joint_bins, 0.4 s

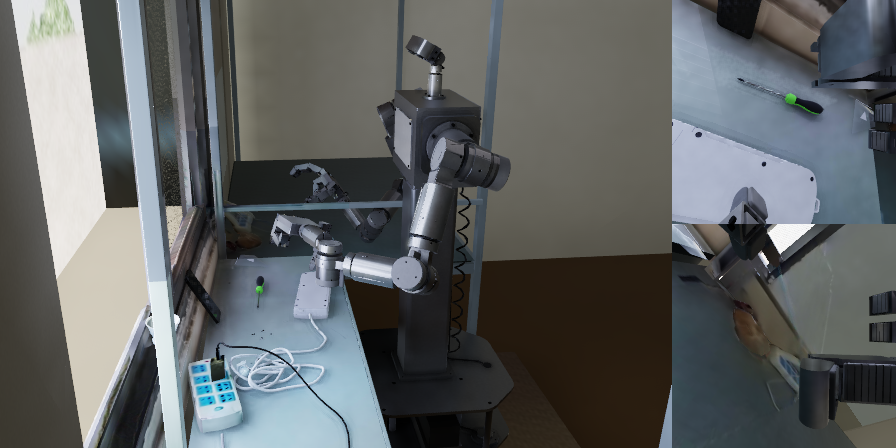R joints -114 90 -140 86 39 115 134, 360 -417 162, 93 3 -36, -15 94 -30, 124, tips -60 -28 152, -103 -169 146, -79 -190 142, -6 -90 64. L joints -109 -68 -53 87 -112 -38 -79, 413 76 124, 4 -2 -100, 69 -72 4, 129, tips -63 47 147, -95 192 126, -74 219 119, -11 105 33. Camera 469 1838 865, -9 -93 -34, -99 10 0

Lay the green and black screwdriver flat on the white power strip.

128 128 128 128 128 128 128 255 128 128 128 128 128 128 128 128 128 128 128 128 140 55 111 77 138 199 198 255 128 128 128 128 128 128 128 128 128 128 128 128
